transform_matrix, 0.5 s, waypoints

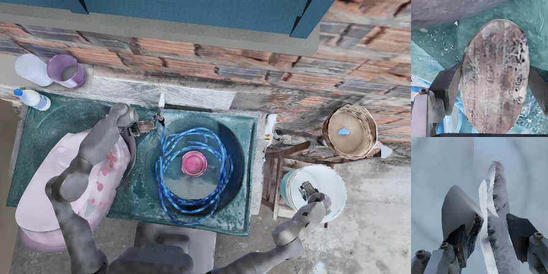R 394 -765 -210, 14 -17 -98, 61 -76 22, 41. L 625 220 -1, 0 0 -100, 98 19 0, 63. Camera 418 -153 1349, 14 1 -99, 12 -99 0
right matrix: 0.783 0.606 0.138 0.394 0.622 -0.764 -0.174 -0.765 0.000 0.222 -0.975 -0.210; gripper: 0.041
left matrix: -0.192 0.981 -0.002 0.625 0.981 0.192 0.001 0.220 0.001 -0.002 -1.000 -0.001; gripper: 0.063

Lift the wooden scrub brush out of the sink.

right matrix: 0.780 0.609 0.146 0.398 0.626 -0.759 -0.178 -0.768 0.003 0.230 -0.973 -0.242; gripper: 0.000
left matrix: -0.187 0.982 0.006 0.625 0.982 0.187 -0.001 0.218 -0.002 0.006 -1.000 -0.001; gripper: 0.022
